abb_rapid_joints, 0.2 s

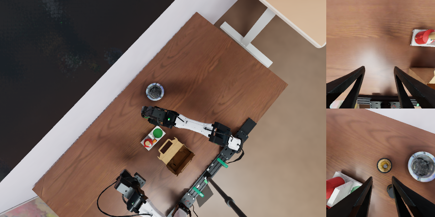R joints 23 125 102 -35 -2 -1, 505 -43 111, 47 21 -86, 40 -92 -1, 42. L joints 5 89 78 -65 1 6, 328 283 183, 24 0 -97, -1 -100 -1, 60. Camera 358 -5 1345, 10 -9 -99, -75 -66 -1
T_ROB_R: MoveAbsJ [22.7,125.2,101.8,-35.4,-1.9,-0.9], vmax, fine, tool0;
T_ROB_R: g_MoveTo 41.6;
T_ROB_L: MoveAbsJ [5.3,89.3,78.3,-64.6,1.5,6.5], vmax, fine, tool0;
T_ROB_L: g_MoveTo 59.7;

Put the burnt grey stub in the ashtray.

T_ROB_R: MoveAbsJ [22.2,125.5,103.5,-35.6,-1.2,-0.1], vmax, fine, tool0;
T_ROB_R: g_MoveTo 40.6;
T_ROB_L: g_MoveTo 59.8;
